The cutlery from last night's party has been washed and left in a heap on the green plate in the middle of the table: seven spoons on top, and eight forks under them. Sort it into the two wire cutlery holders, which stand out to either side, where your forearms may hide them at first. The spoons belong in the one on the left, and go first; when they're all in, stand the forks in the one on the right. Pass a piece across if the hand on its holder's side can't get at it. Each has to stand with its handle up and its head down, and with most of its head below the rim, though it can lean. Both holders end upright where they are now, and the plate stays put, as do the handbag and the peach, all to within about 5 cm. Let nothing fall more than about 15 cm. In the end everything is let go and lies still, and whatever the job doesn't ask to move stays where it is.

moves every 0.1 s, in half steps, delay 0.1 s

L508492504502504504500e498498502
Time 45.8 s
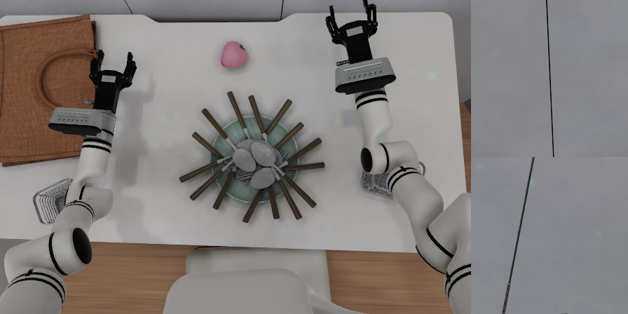C578 R549677366488505599596476513062e569636247 L422691350509511599599505490062e426637242

L531468518507518512500e492494508
L566436534513536525500e483488513
L600414538518552537500e479484517
L629418522519566549500e473478522
L646434496519576557500e468470528
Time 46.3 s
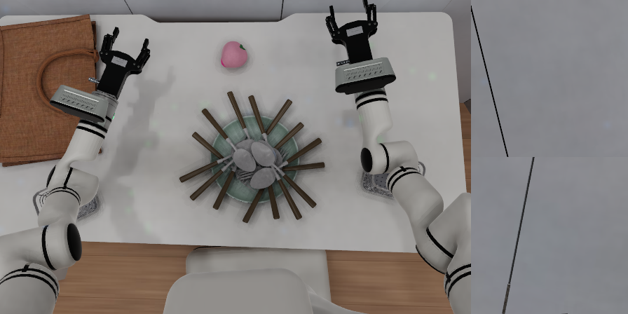C578 R549677366488505599596476513062e569636247 L439679355536507593589527463062e423634245

L648460469516580565500e468466530
L634498440514582573500e468464526
L599536418511580579500e468456530
L554562405505576580500e470454530
L509576406503570580500e472454528
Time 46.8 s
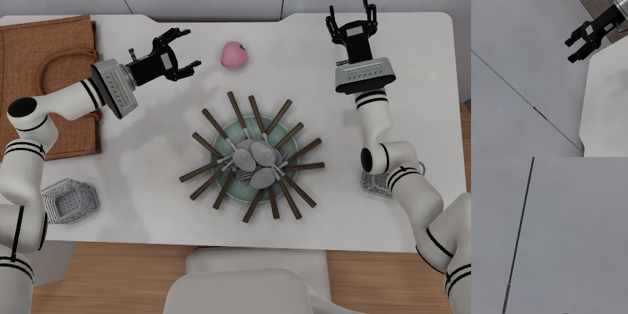C578 R549677366488505599596476513062e569636247 L471678341578538550513568427062e414625252

L469580416504560576500e475456525
L444570431504550568500e477460517
L433556448503540558500e481466513
L440536466501528544500e487474511
L461518484502516526500e492484506
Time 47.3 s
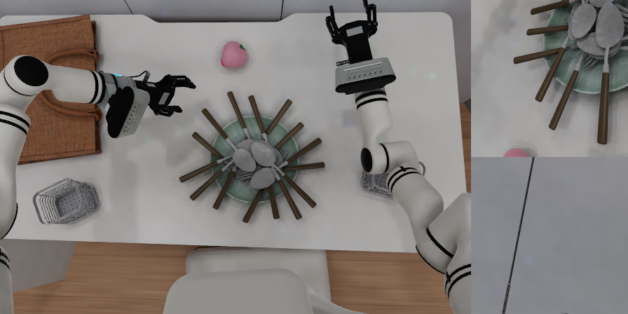C578 R549677366488505599596476513062e569636247 L461696323557581517442554439062e409615258

L484506495501506510500e496494502
L496500500
hold
hold
hold
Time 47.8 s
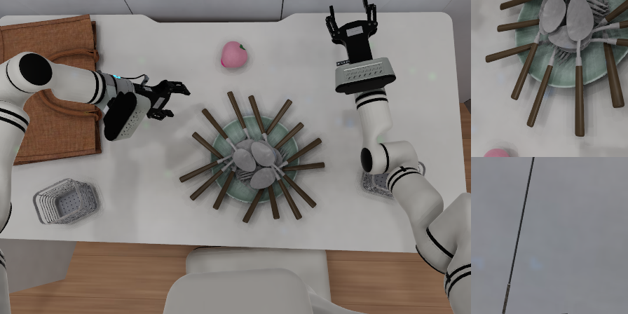C578 R549677366488505599596476513062e569636247 L458697321551585515435550442062e408614258

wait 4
L514518497500502500477
L531536492500502500477
L545550487498502498487
L549554487
L533534490
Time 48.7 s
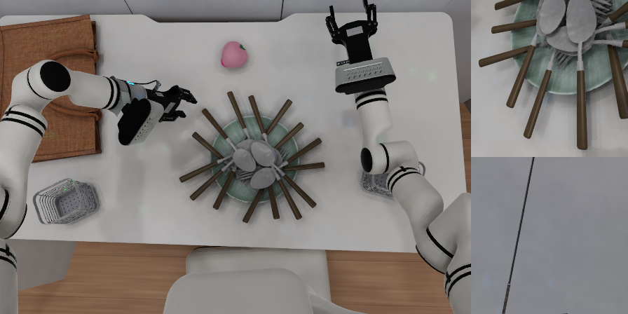C578 R549677366488505599596476513062e569636247 L464704320551585515435550443040e412617258

L528528494
L530538498
L532538496
L524530499
L520522503
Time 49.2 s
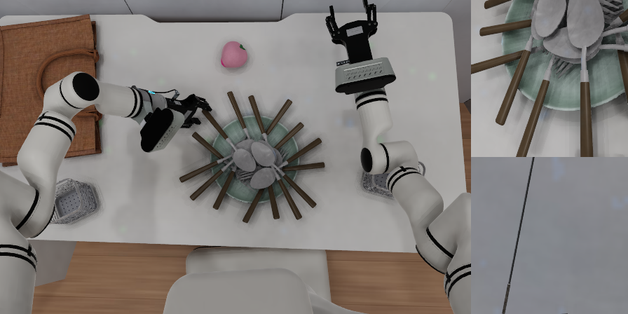C578 R549677366488505599596476513062e569636247 L470714319551585514434549443040e420621259

L522520503
L514510503500500500460
L510502501500500500460
L504500500500502500474
L502500498500502500489
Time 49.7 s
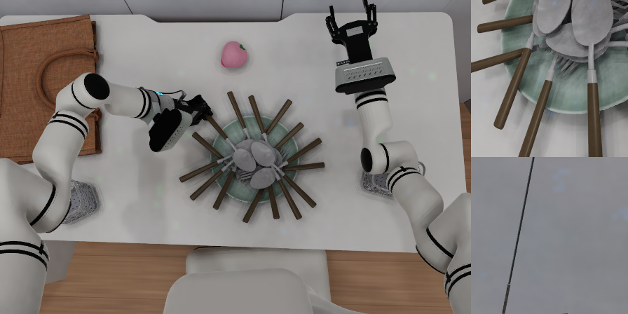C578 R549677366488505599596476513062e569636247 L473717320551585514434549443012e425621261

L504500498500500498489
L504502498500500498489
L500490498
L502474498
L496458500
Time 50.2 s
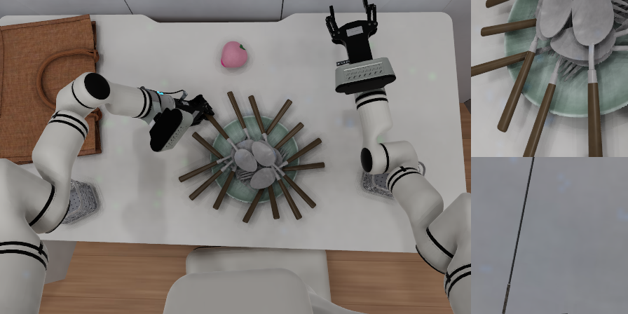C578 R549677366488505599596476513062e569636247 L474715319552584514435550443012e423621261

L494448500
L494440500
L494436500
L494462500
L494490500
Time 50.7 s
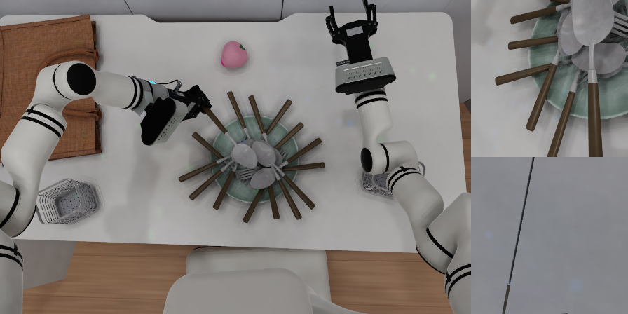C578 R549677366488505599596476513062e569636247 L474701320552584514435550443012e414617259

L496502498
hold
hold
L470490496508504502508
L442480493518508503500
L448488495514504501500
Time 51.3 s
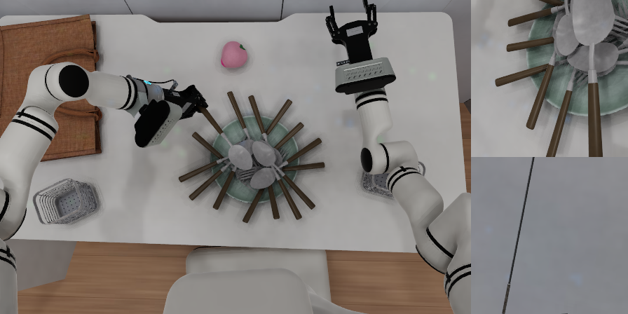C578 R549677366488505599596476513062e569636247 L470699319552584517432552448012e410617257

L452486493514504501500
L448472491520506501500
L433472488522506501500
L454484491514504501500
L459480490512502501500
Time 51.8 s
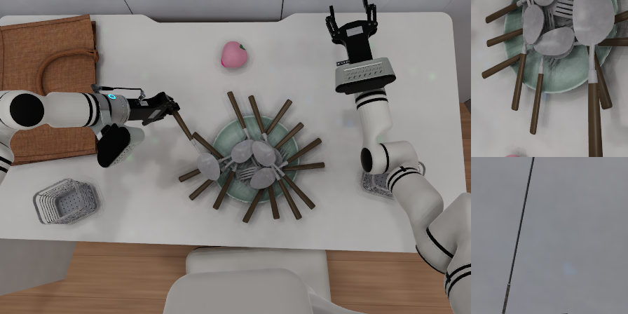C578 R549677366488505599596476513062e569636247 L456694316551582527429558461012e397616244

L453468485520506501500
L435468482522504503500
L459480488514502501500
L447468483520502503500
L425448474532506506500
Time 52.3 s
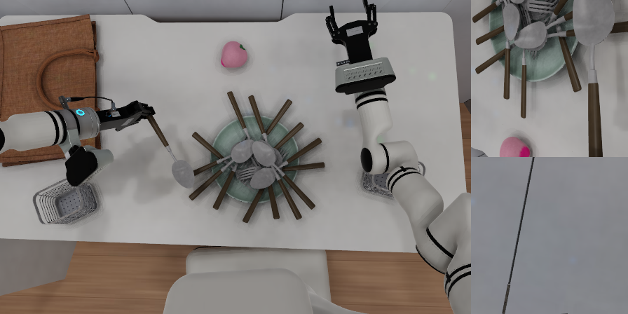C578 R549677366488505599596476513062e569636247 L444687313551577537426562474012e389614230

L406448464534502508500
L410446463534500508500
L416446461533500512500
L418446459533500514500
L422446457533500516500
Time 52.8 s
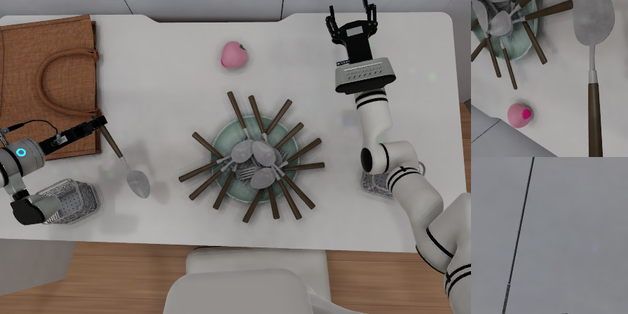C578 R549677366488505599596476513062e569636247 L423672304547567558418558499012e384610203

L426448458531496514500
L432448458531496516500
L434450458531496518500
L438452458531496518500
L440452458529496518500
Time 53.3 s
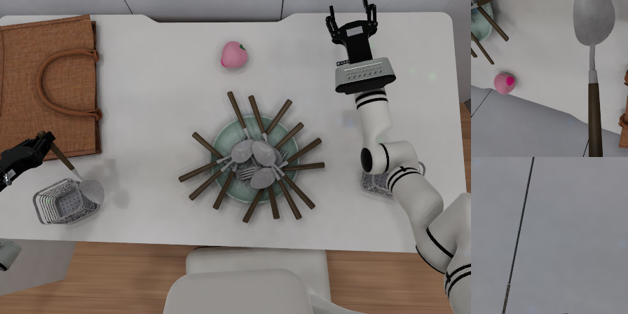C578 R549677366488505599596476513062e569636247 L405658294536553576409539515012e393611181

L440456458529494518500
L442458461531492520500
L452484467525492515500
L459508474521494511500
L481540485512496505500
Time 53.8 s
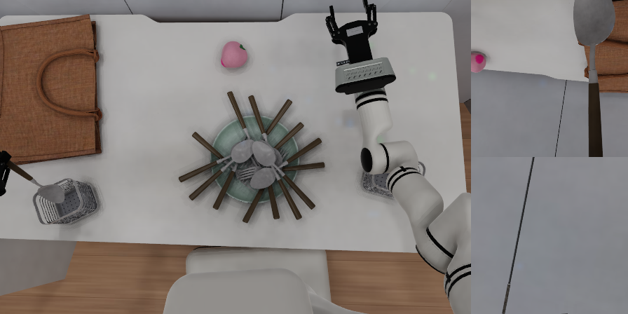C578 R549677366488505599596476513062e569636247 L391651284525538589403516520012e406617172

L496560496
L504558502
L502560502
L504566504
L506542502
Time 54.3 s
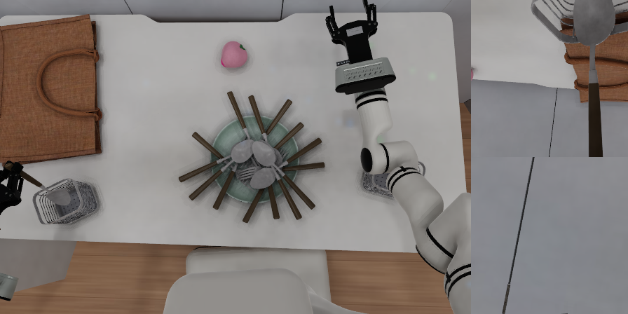C578 R549677366488505599596476513062e569636247 L389665282523535591403514519012e411625175

L506530504
L502538504
L504540504
L504534502
L504518502502500498515
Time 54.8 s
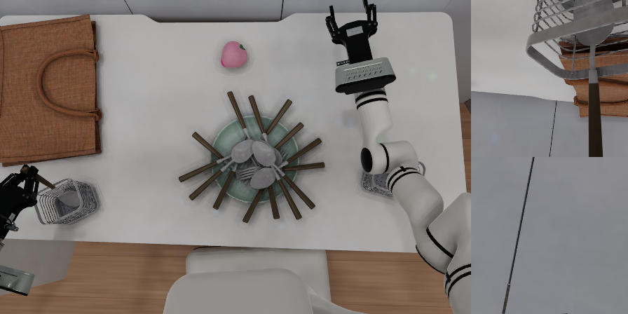C578 R549677366488505599596476513062e569636247 L390675282523536591403514519012e413629179

L502504504502500498515
L502498504502500498509
hold
hold
hold
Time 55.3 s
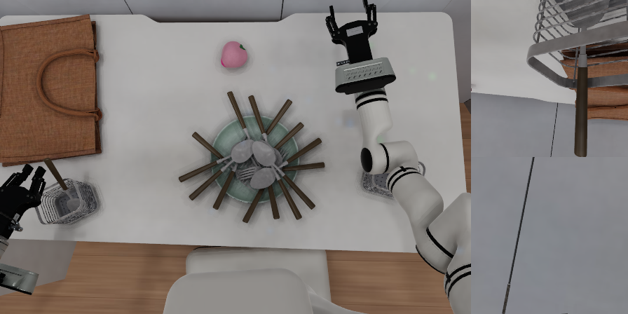C578 R549677366488505599596476513062e569636247 L390677282524535591403515519026e413630180

hold
L500474502
L500448500
L496432496
L496428496
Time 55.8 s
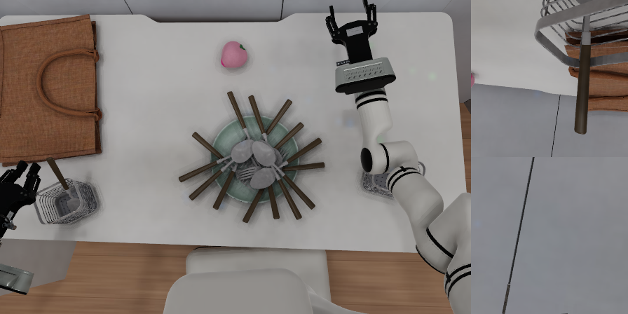C578 R549677366488505599596476513062e569636247 L391670283524534591403516519026e413628178

L496456498
L496488498
L498502496
L498502496
hold
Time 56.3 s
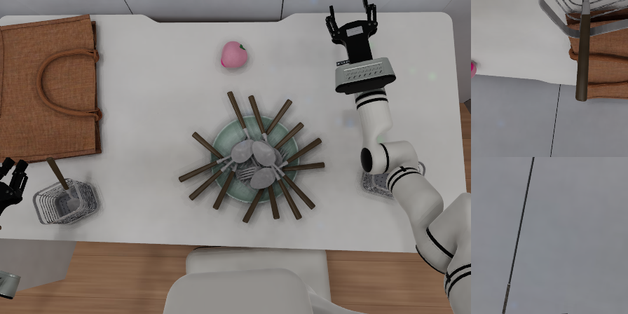C578 R549677366488505599596476513062e569636247 L390662283524534591403515519026e412625175

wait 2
L530502502498512506500
L560504503497522510500
L574506506497528510500
L574506506495528510500
L564502508498524508500
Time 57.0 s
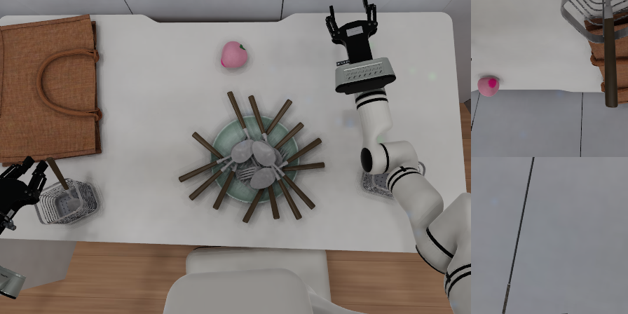C578 R549677366488505599596476513062e569636247 L401664283534538586406510533026e410624175

L564506506498524506500
L570510508496526508500
L570508508496526508500
L568506508498526506500
L572508506496526506500
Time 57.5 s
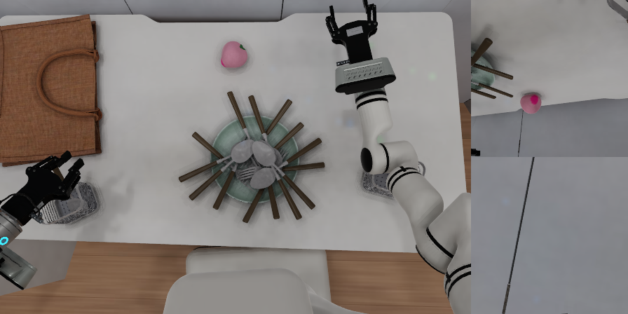C578 R549677366488505599596476513062e569636247 L418666285549544575415506553026e406624179

L572508506496526506500
L570508506496526506500
L572510504496526506500
L572508504498526506500
L570508502496526506500
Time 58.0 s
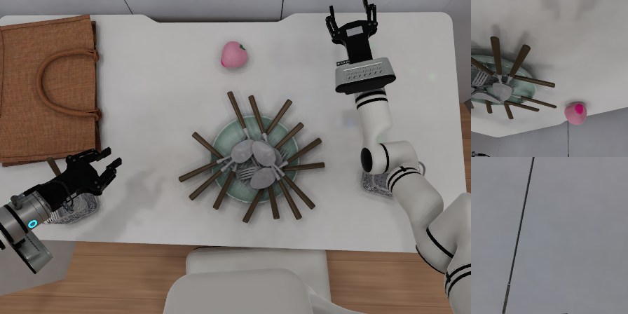C578 R549677366488505599596476513062e569636247 L436668286562550560429505570026e401625186

L572510500496528508500
L570508500498528508500
L570508498498526506500
L572508496496526506500
L568508496496526506500
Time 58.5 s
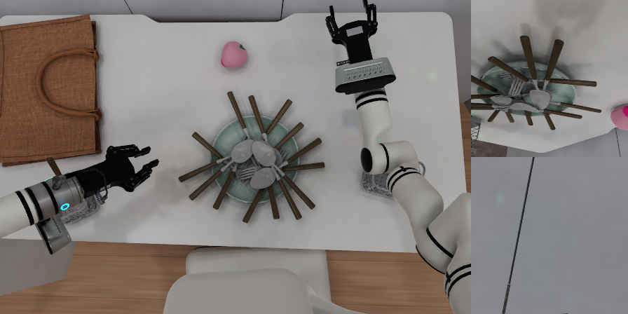C578 R549677366488505599596476513062e569636247 L454671285571556542446505584026e397626197

L568506494498528508500
L571508492498528508500
L565506492500526508500
L565508490500526508500
L571508486499530510500
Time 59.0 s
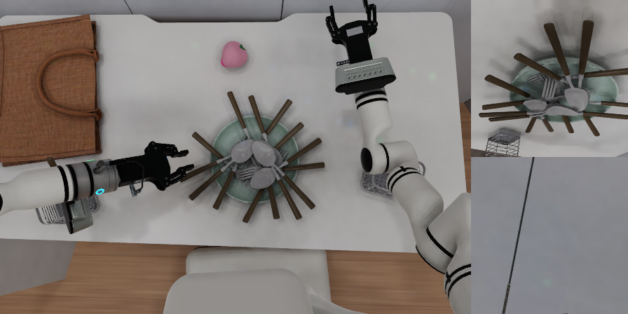C578 R549677366488505599596476513062e569636247 L470674283575562524466505594026e396627213

L561506488500526508500
L559506487499526510500
L565510484499528512500
L555504487502524508500
L553508485501526510500
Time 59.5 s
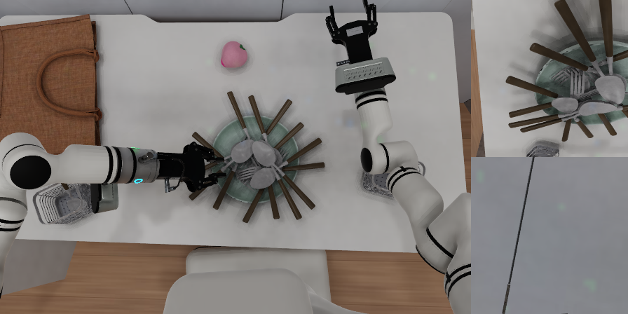C578 R549677366488505599596476513062e569636247 L486676280572569506489503599026e399627231

L561514482501530514500
L549504487504522508500
L545506485503524510500
L553516481503530518500
L565512480507534518500
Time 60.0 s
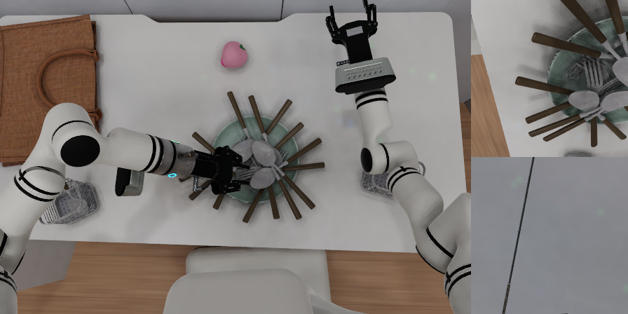C578 R549677366488505599596476513062e569636247 L498679276563577492510502599026e408625246

L559514479509536519500
L555514481509534521500
L553514485509534521500
L551514487511534519500
L547514487511534521500
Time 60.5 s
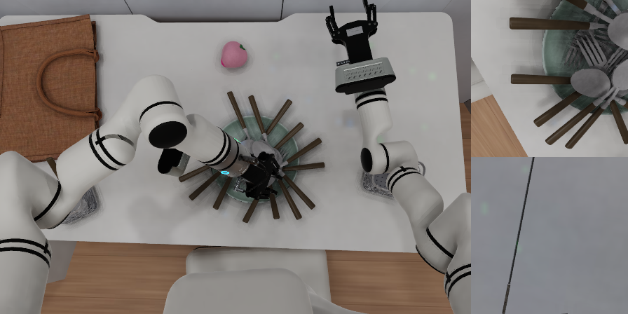C578 R549677366488505599596476513062e569636247 L512683271544588482539499592026e429619263

L545514485511534521500
L547512487513534519500
L527508490507520510500
L523506489506516508500
L523510489505520510500
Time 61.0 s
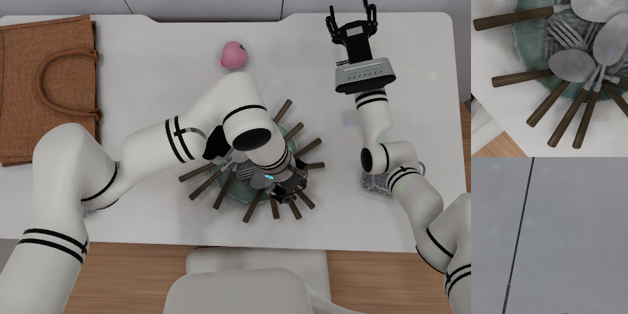C578 R549677366488505599596476513062e569636247 L521686269527595481560499580026e449612269

L529506484506520508500e554468503
L519504489504514506500e536472504
L516504493504512504500
L515504491504510502500
L515504487502510502500
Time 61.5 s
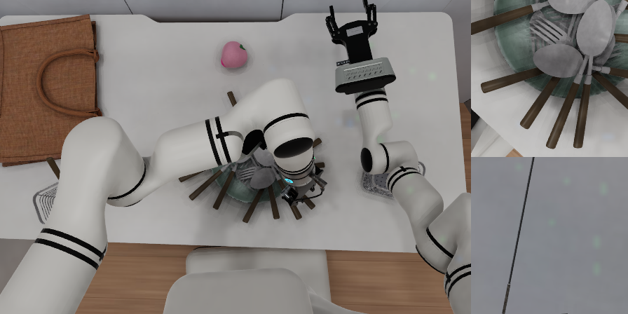C578 R549677366488505599596476513062e569636247 L526688267519597482570499571026e460606269

L513504491502510504500
L515504489502510504500e528478498
L513502487502508502500e524476499
L506500496
hold
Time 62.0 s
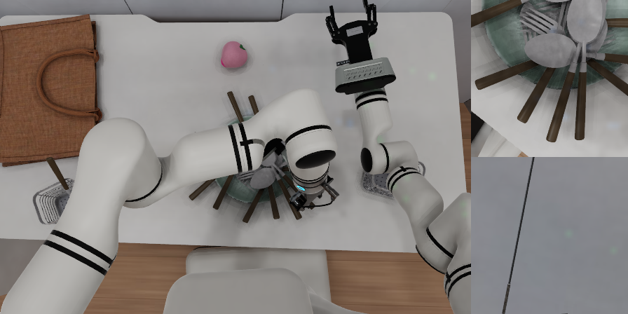C578 R549677366488505599596476513062e569636247 L529689265515597483576500566026e465603268

hold
hold
L493528510504500504500
L485556519508500508500
L489540509506500506500
L492540508506500504500
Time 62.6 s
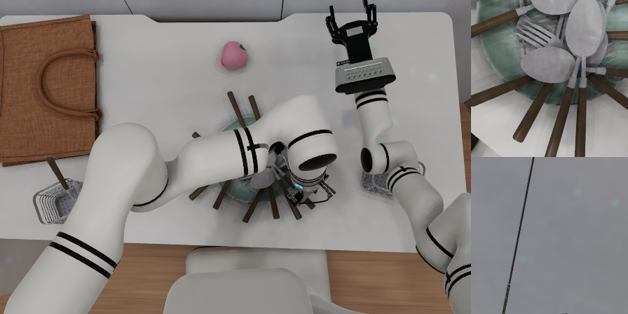C578 R549677366488505599596476513062e569636247 L527695268512598486576500566026e467604266

L487558515508500506500
L485554511506500508500e519506487
L494544502e517502489
L500544500502502502500
L500542494
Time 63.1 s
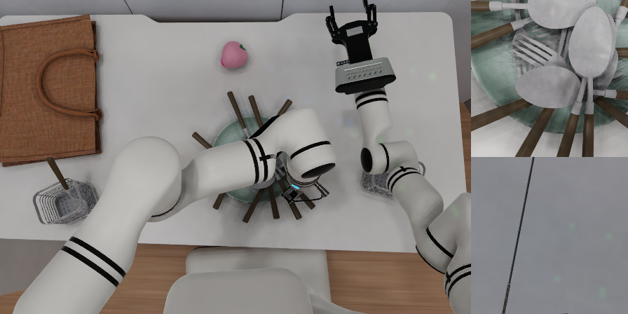C578 R549677366488505599596476513062e569636247 L525707271508599491576500566026e471607263

L502534492
L502518494500500500474
L502506496500500500474
L502502496500500500487
L500502496500500500488
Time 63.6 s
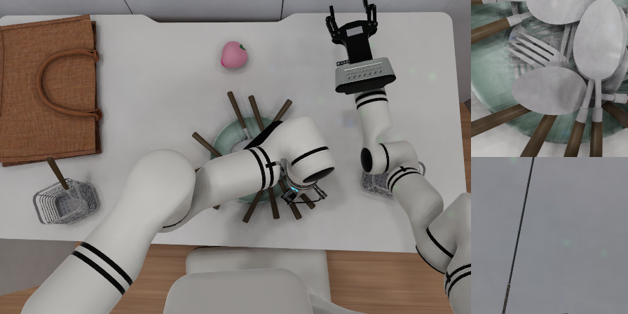C578 R549677366488505599596476513062e569636247 L525712270507599491575500566012e473609261

L500502494500500500488
L500500496500502500488
L500488498
L500474498
L500458502
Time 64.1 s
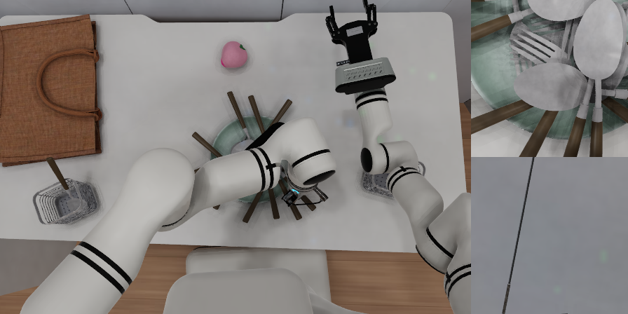C578 R549677366488505599596476513062e569636247 L525711269507599491576500565012e473608262

L500446504
L500436502e486448529
L500432502e488444527
L500458504
L500486504
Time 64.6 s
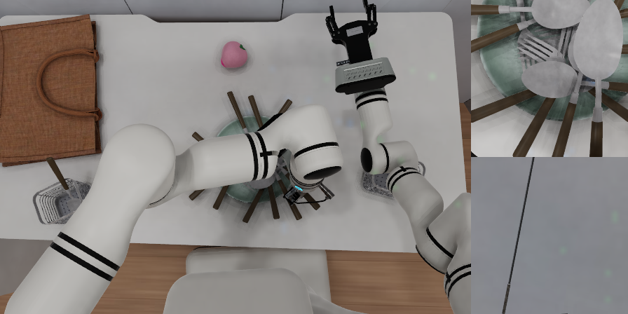C578 R549677366488505599596476513062e569636247 L525697270507599491576500565012e470599267

hold
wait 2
L487500525504488500490
L475502551508476500490
L466506566512470501490
L468504566512470501490
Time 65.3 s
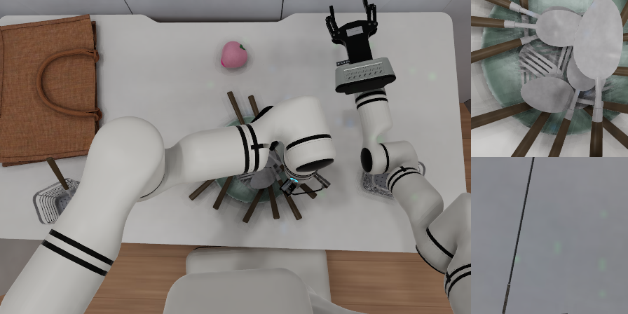C578 R549677366488505599596476513062e569636247 L522696276508600496567498574012e467598269

L475504551508480500490
L471504548508478500490
L463504556510470501490
L467502550510478501490
L467502548510480499490
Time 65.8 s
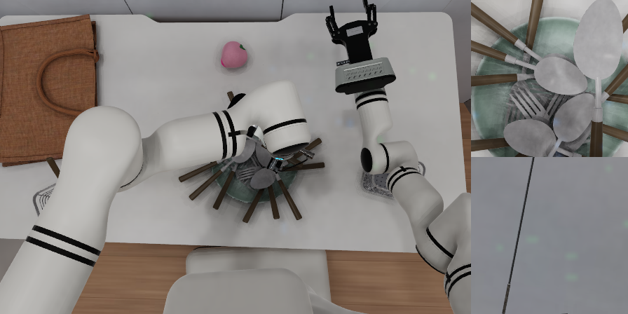C578 R549677366488505599596476513062e569636247 L515697290507600507548491587012e461597271

L461502554510474499490
L459502550508478500490
L461502546508478498490
L455502549510472499490
L457502546510478501490e478490507
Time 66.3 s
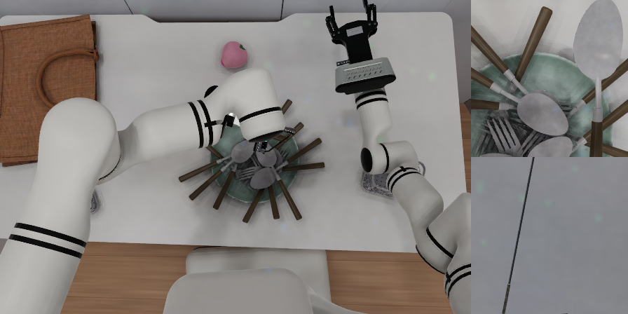C578 R549677366488505599596476513062e569636247 L506697303506599516527483595012e454597274

L458500542510480499490
L451498545510476497490
L449500543510478499490
L448500541510476499490
L446500541510476499490
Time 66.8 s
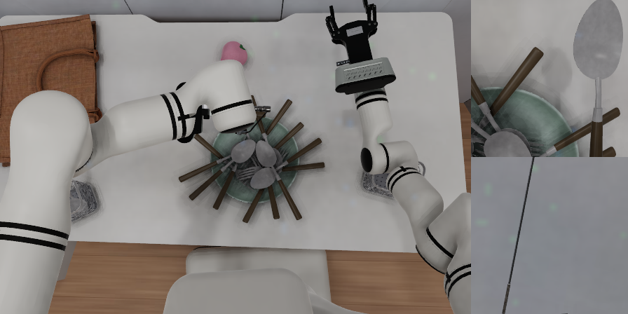C578 R549677366488505599596476513062e569636247 L494697314503597526505474596012e447595275

L448498539510478499490
L448498535510478499490
L440496535512478497490
L440496533512478499490
L438498530510478499490
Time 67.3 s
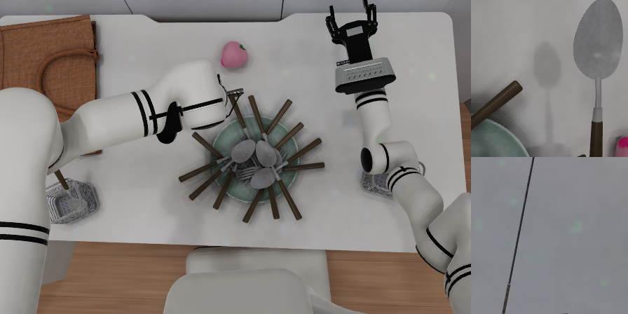C578 R549677366488505599596476513062e569636247 L480696324498593536483465592012e438595275

L438496530512478497490
L436496530512478499490
L436494524512480499490e458514492
L432492524512478497490e453514489
L431494520512478497490
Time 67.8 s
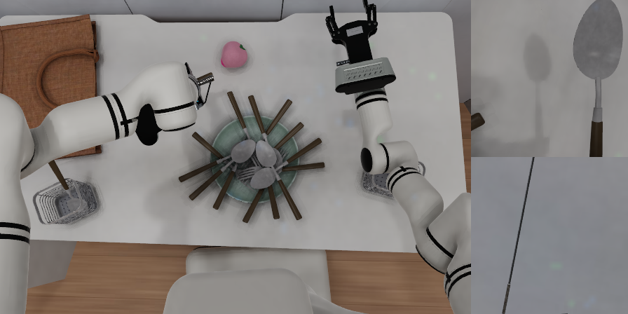C578 R549677366488505599596476513062e569636247 L465694332492589545464456582012e429595274

L433490520514480497490
L431490518514480497490
L427490518512478499490
L429490512512480499490
L427486510516480497490
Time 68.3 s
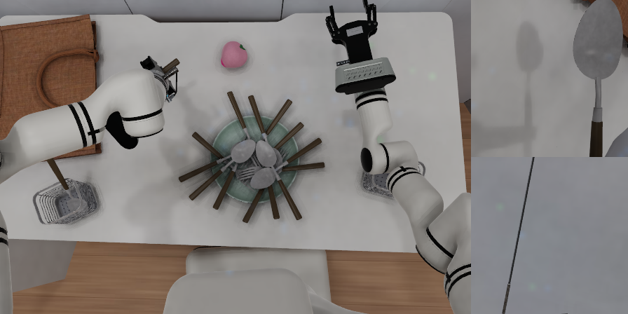C578 R549677366488505599596476513062e569636247 L447691338485583553447448567012e419596271

L425486508516480497490
L454492501508490498490
L456490499508490498490
L444484503514484497490
L424484504516482499490
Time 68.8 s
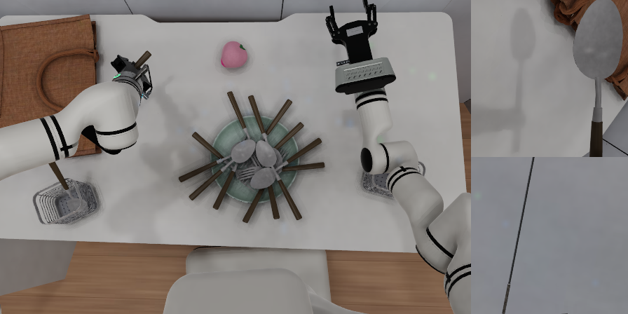C578 R549677366488505599596476513062e569636247 L433687339480577560436443552012e410596267

L452492501510490499490
L454488495510490499490
L444478495514486495490
L426476492516482497490
L452486493512488499490e472512472
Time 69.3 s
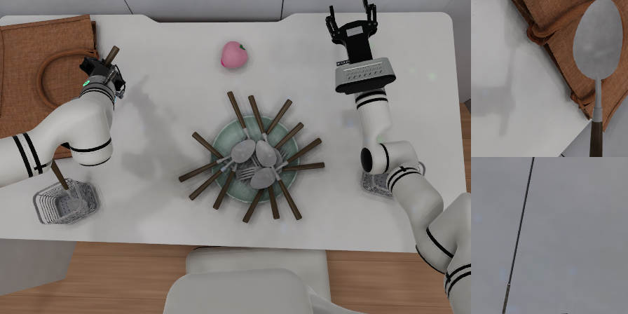C578 R549677366488505599596476513062e569636247 L418682340473570567429439535012e402597261

L456486491512492499490e470512468
L445478489516488495490
L429474486516484497490
L453484489510490499490
L457480485512492497490
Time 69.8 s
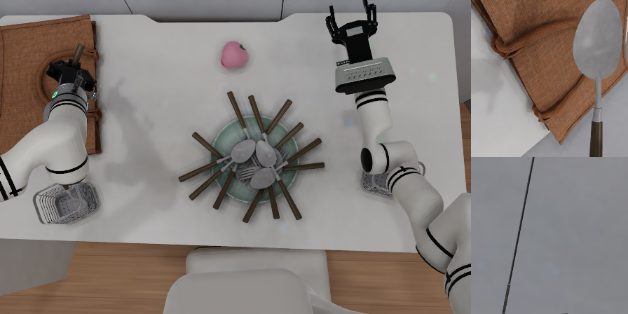C578 R549677366488505599596476513062e569636247 L404677338467561572424438518012e394598253

L447472481518490495490
L433468476520488497490
L457480481512492499490
L445468475518490495490
L426448466529488492490
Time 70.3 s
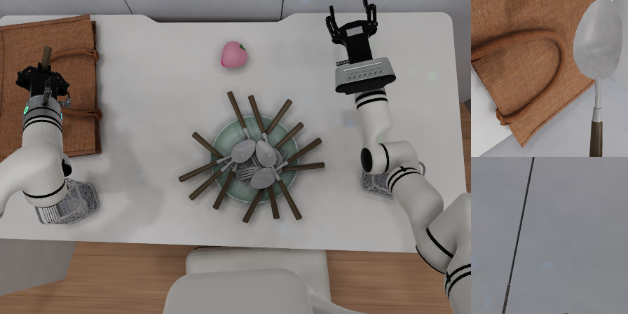C578 R549677366488505599596476513062e569636247 L392670334463551578420440502012e387597243

L409440447530486494490
L421436441533490492490
L434432434533494490490
L438430426533496490490
L454430423533500488490e489468387
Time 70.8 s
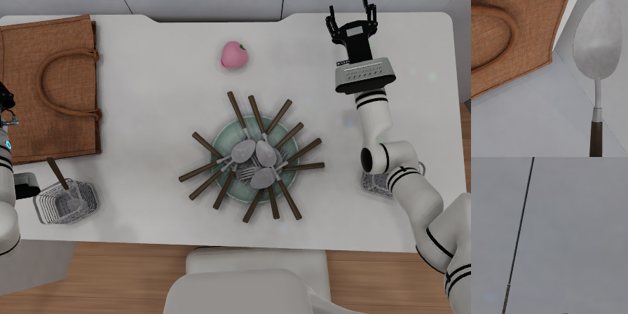C578 R549677366488505599596476513062e569636247 L373652321460529587415452477012e378593221

L467430418531504486490
L489438413527508482490
L503442412525512481490
L519460421517512481490
L524474429511512483490
